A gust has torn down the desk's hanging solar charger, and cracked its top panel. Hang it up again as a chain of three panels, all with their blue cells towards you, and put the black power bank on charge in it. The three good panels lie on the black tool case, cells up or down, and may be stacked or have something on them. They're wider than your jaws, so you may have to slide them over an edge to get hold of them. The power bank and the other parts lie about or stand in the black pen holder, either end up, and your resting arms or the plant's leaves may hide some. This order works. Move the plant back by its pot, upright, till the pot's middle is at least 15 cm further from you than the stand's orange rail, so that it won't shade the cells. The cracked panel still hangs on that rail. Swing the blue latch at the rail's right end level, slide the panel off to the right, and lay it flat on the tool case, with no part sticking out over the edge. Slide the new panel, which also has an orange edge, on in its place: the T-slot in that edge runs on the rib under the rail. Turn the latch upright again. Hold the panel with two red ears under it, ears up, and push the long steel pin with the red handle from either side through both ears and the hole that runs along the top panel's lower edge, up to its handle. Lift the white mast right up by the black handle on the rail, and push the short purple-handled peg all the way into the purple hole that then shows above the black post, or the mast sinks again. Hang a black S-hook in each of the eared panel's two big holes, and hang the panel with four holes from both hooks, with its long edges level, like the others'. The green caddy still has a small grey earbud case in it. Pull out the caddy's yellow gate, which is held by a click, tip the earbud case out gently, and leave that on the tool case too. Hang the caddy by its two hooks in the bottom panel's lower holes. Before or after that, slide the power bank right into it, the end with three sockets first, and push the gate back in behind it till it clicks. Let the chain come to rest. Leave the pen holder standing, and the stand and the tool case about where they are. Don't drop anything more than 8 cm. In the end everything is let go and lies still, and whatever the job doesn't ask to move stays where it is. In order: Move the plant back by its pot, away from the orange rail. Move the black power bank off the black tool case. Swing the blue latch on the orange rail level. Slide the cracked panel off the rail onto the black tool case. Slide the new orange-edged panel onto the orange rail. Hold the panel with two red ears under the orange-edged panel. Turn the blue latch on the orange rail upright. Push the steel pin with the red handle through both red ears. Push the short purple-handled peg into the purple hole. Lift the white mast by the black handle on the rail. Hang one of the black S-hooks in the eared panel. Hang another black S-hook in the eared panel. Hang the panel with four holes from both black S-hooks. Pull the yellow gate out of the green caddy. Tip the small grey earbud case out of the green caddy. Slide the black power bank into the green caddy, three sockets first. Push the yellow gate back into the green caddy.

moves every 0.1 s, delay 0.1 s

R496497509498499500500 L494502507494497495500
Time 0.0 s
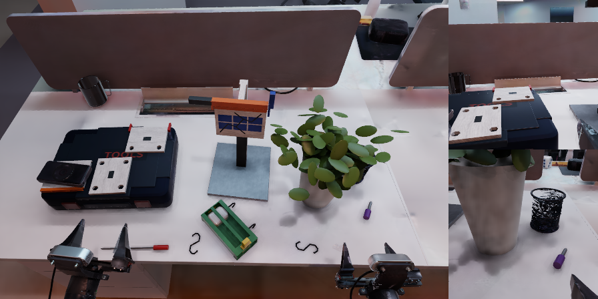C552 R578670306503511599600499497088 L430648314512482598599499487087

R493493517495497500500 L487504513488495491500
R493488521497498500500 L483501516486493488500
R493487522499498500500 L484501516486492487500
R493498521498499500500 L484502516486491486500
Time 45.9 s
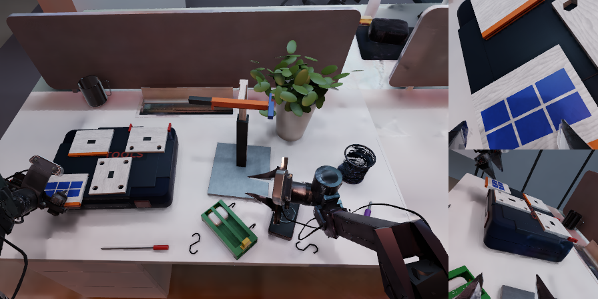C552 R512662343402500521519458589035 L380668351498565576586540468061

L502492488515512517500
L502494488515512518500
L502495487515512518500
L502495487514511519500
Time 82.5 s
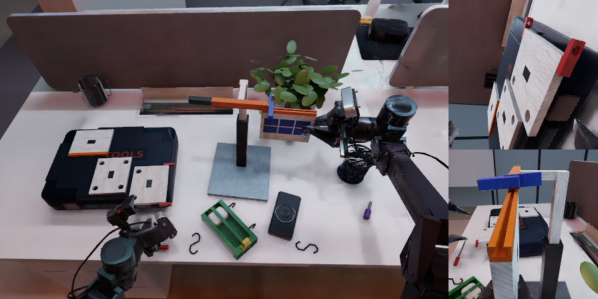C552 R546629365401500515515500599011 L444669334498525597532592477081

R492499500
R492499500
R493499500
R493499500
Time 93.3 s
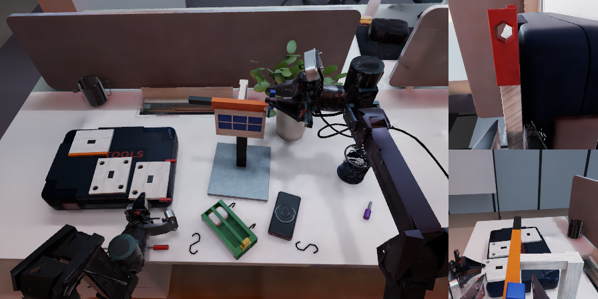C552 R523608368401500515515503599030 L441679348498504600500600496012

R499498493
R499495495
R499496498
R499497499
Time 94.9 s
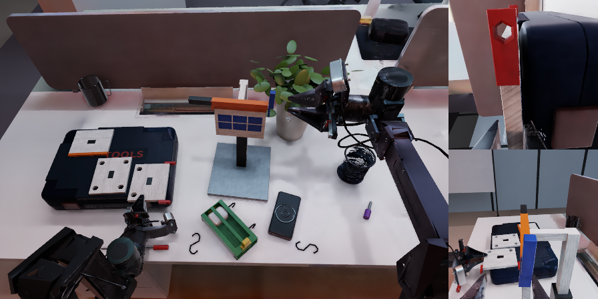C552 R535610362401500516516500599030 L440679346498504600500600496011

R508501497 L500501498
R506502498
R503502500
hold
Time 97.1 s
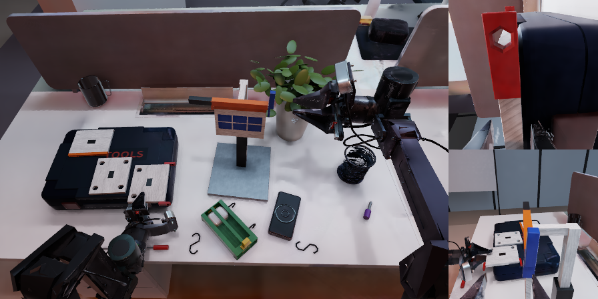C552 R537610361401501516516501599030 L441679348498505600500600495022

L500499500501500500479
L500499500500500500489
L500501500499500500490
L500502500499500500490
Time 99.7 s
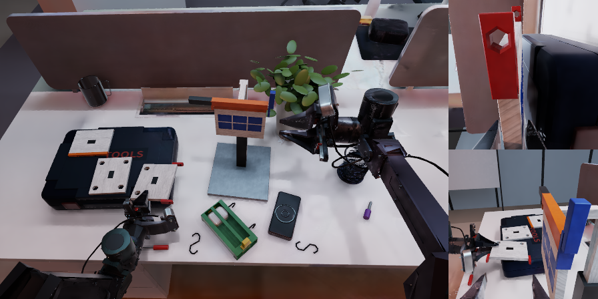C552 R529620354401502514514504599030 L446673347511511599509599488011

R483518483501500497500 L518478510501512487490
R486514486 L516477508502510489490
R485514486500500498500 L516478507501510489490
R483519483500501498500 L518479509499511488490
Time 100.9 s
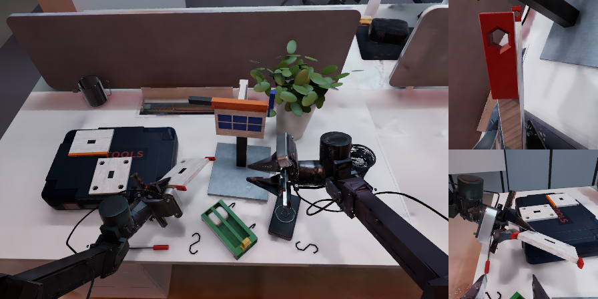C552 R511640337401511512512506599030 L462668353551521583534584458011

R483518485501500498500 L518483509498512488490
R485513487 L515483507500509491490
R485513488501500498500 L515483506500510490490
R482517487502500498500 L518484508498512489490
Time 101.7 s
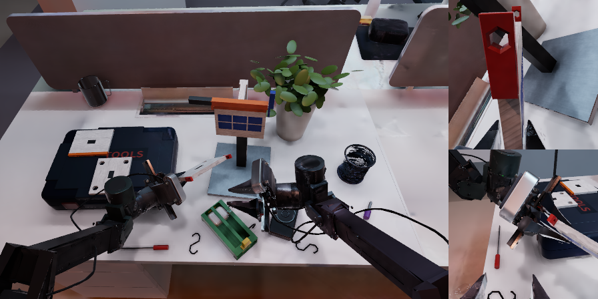C552 R499652329402516510511505599030 L472667357573520565539565435011

R484517493500499497500 L514486505498511492490
R480521492501499497500 L517486507496513491490
R483517492 L513485505499510493490
R483516493501499498500 L513487504497510492490
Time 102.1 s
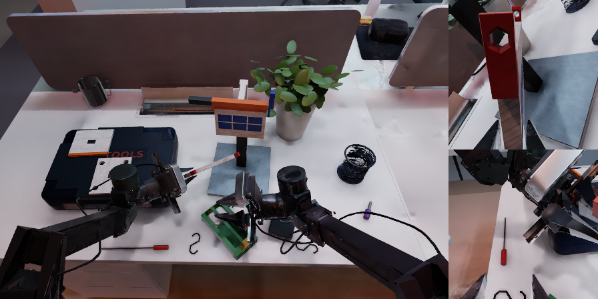C552 R492660325402520507509507599030 L477667359583519553536553424011

R479520494502500497500 L516487506495513491490
R483517494501500497500 L512486504498510493490
R483516495502499497500 L512487503497511493490
R479520496502498497500 L516487505495513492490
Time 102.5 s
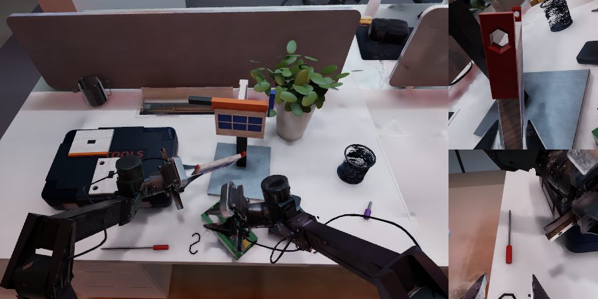C552 R485666323403524506508506600030 L481667361590517541531541414011

R483517495501499497500 L512488503498511494490
R482516495502499497500 L512488502497511494490
R478519497503498497500 L515487504495514492490
R482516497502498497500 L512488503497511494490
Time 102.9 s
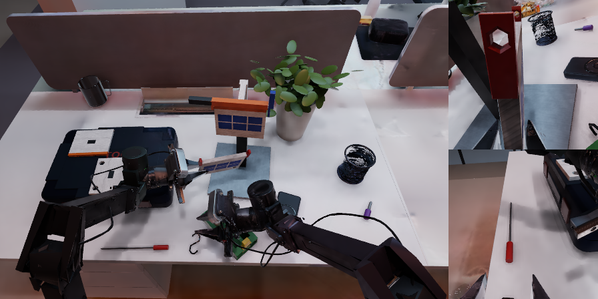C552 R478674321404528504506506600030 L485667363595514528523529407011

R482516497502498497500 L513489501496512494490
R477519497503498496500 L515487503495515493490
R482518496502499496500 L512489501497512495490
R484517495502499496500 L511489499497511496490
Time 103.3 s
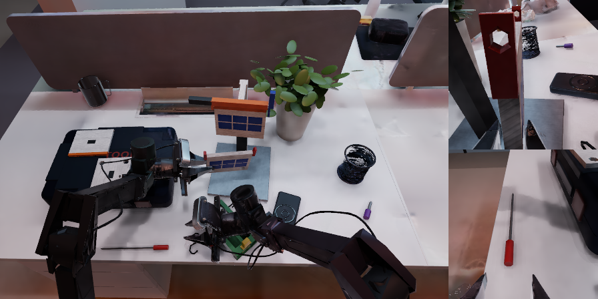C552 R470681320406533501503504600030 L490667365599510513511515402011

R483515498502499496500 L511488501497512495490
R483517497502499496500 L512489501497512495490
R489511496501499497500 L508490499499508496490
R491508498 L506489499501507497490
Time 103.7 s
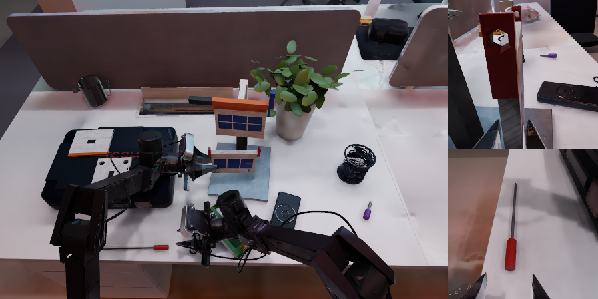C552 R464687319407538500501502600030 L493668366600507501501505400011

R491508500501499498500 L506488500502507497490
R490509498 L506488499501507497490
R492507497502499498500 L506490498501507497490
R493506498 L505489499502506498490
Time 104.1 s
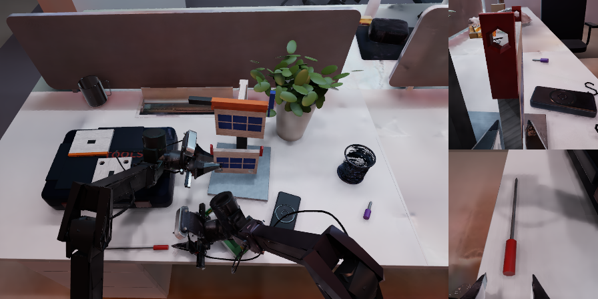C552 R461690319408540499500502600030 L495667367600504495495500400011

R494505499 L504489499503506498490
R494506499501500498500 L504489498503506497490
R493505498 L504491498503506497490
R495503498 L504489498504505498490
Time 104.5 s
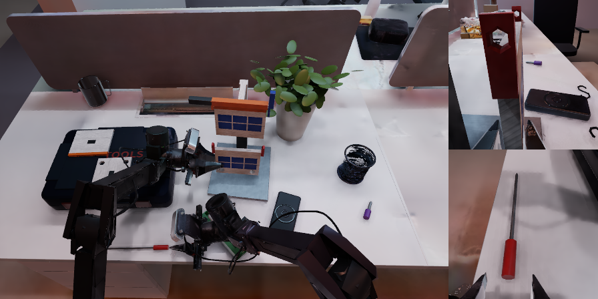C552 R459693319409542499500501600030 L496668367599503490490495401011

R498502498 L502488498506503498490
L501489498506502498490
L501489498506502498490
L501490498506502498490
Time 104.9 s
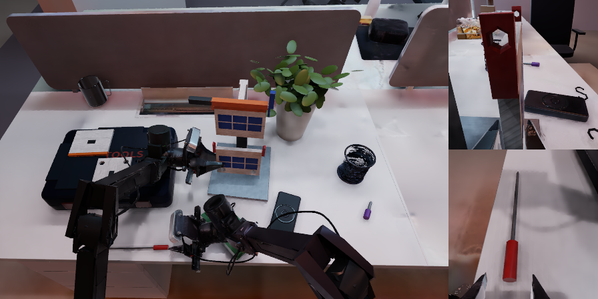C552 R459693318410543499499501600030 L497667368599502488488495401011

L501492498505502499490
L501493499504501499490
L500495499
L500496500
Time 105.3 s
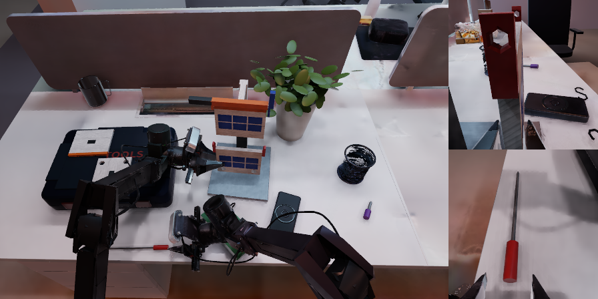C552 R458694318410543499499500600030 L497666367599502487487499401011

hold
hold
hold
R493508499
R488514499500501500500
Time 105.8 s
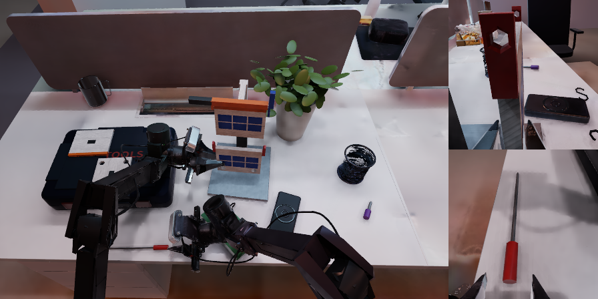C552 R458694318409542500499500600030 L497665367599501487487500401011

R486516498
R488512500500502500500
R490507501
R492506501
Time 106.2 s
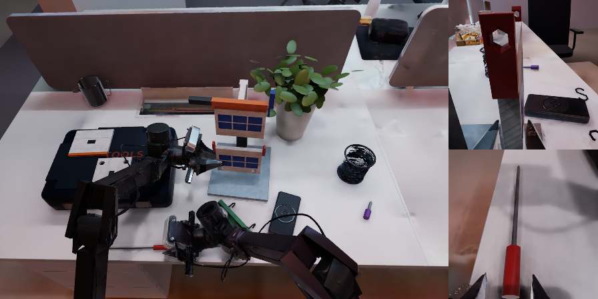C552 R454699318410543501500499600030 L497665367599501487487500401011

R492504501
R493504502
R493504501
R493505501
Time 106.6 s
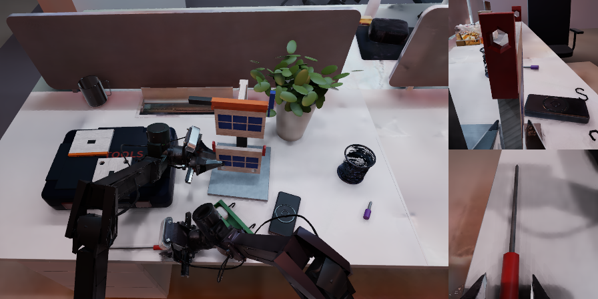C552 R451701318410543501501499600030 L497665367599501487487500401011

R494504500
R496502501
R499502501
R500502501
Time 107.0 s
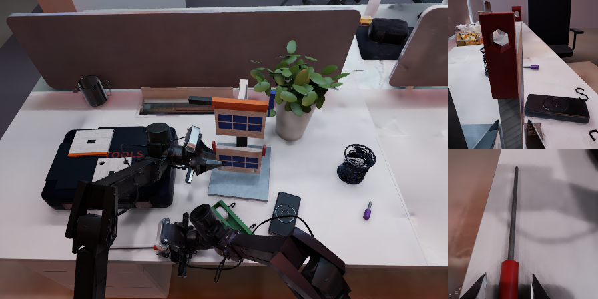C552 R449702318409542501501499600030 L497665367599501487487500401011

R500502501
R500502501
R500502500
R501502500
R501502500
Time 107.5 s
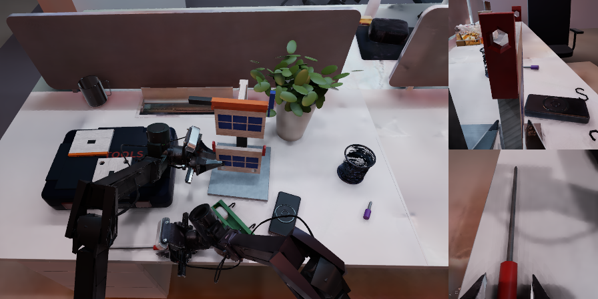C552 R449702318409542501501499600030 L497665367599501487487500401011

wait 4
R500501500499501499470
R500501500499501499470
R501502500500501499484
R500501500500500500488
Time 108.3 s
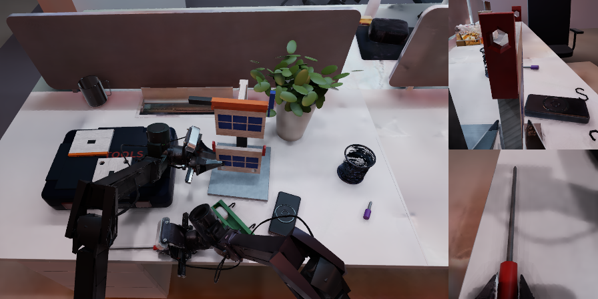C552 R449702318409542501501500600013 L497665367599501487487500401011

R500501500500500500488
R501501500500500500488
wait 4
R507479500
R514458500501499500490
R528451499506498503490
R538452499511497508490
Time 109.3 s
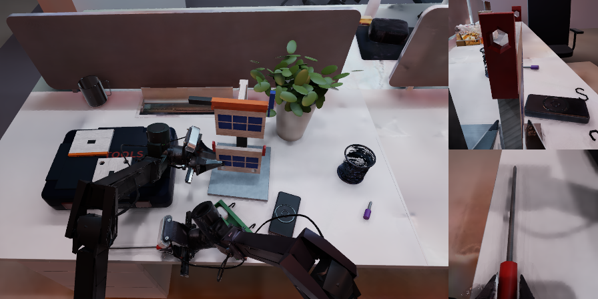C552 R454696317411545502502500600013 L497665367599501487487500401011

R539465497512496508490
R533470497513496508490
R530470497514496508490
R518475497510496507490
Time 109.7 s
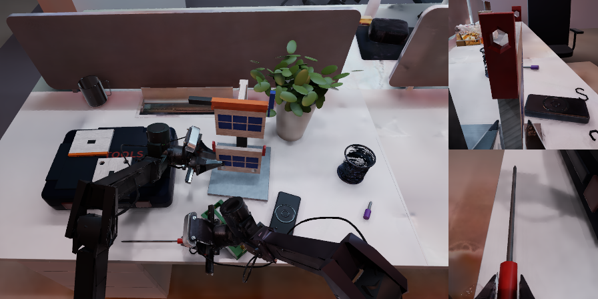C552 R470687317409541507503488599013 L497665367599501487487500401011

R518475499511497507490
R525475499512498507490
R531472500513498507490
R518476501511497506490
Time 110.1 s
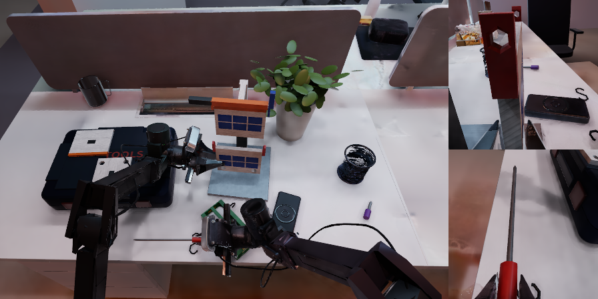C552 R480683316408537512504478597013 L497665367599501487487500401011

R518478501511497506490
R525477501512497506490
R532473505513498506490
R518477502511498505490
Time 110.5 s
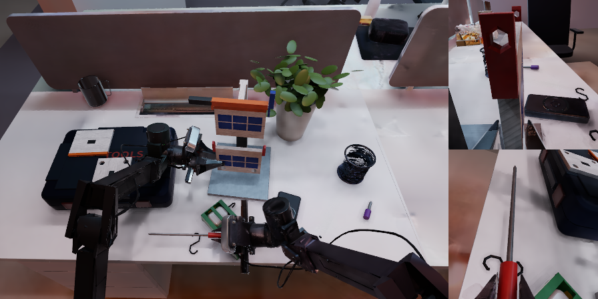C552 R491678318407533517505467594013 L497665367599501487487500401011

R518480502510497504490
R524480504511498504490
R532476508513499505490
R519481503510498504490
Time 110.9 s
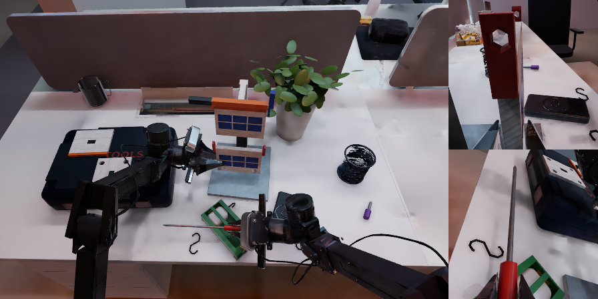C552 R501673320407529522508456590013 L497665367599501487487500401011

R518481503511497503490
R524480505512498503490
R532478509514500503490
R520483504510498503490
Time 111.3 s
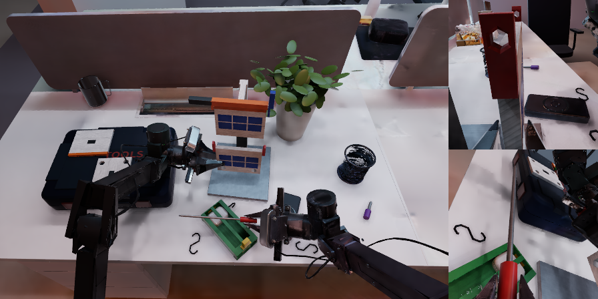C552 R511669324407525528511446584013 L497665367599501487487500401011

R519483504510498502490
R524481506512499501490
R531478509514500501490
R519482504511499501490
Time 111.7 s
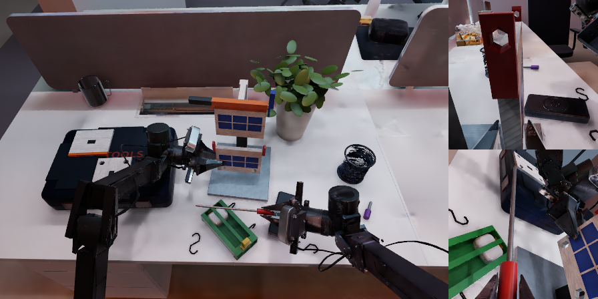C552 R522665327409522534513437577013 L497665367599501487487500401011

R519482504511498501490
R524479507513499501490
R531477510515501500490
R519481504512499500490
